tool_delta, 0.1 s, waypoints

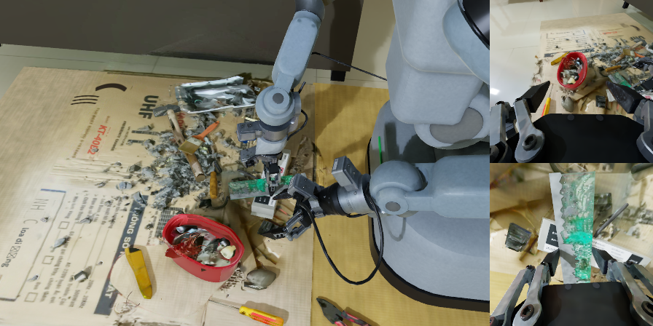R 71 1051 895, 0 100 0, -15 0 99, 62. L 53 865 647, -78 59 20, 26 1 97, 101. Camera 1091, 0 73 68, 100 0 0

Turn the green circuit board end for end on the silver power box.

R500501496500500501459
